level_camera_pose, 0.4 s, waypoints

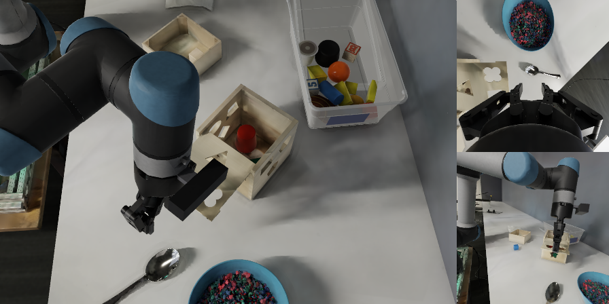R -115 659 219, -16 97 -20, -60 -26 -76, 45. Camera 841, -1 89 45, 100 1 0
R471665305484597480440474424045

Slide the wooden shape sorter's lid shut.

R471668305484597480440474424045
